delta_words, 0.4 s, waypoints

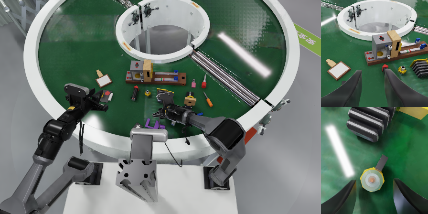R 38 888 452, -12 87 48, 97 -1 26, 45. L -248 643 408, 28 39 88, 95 -1 -30, 28. Camera 921, 1 88 47, 100 -1 0

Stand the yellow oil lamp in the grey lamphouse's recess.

R left 5 down 10 away 6 tipaway 1 tipleft 1 close 1 L right 0 tipaway 0 open 1
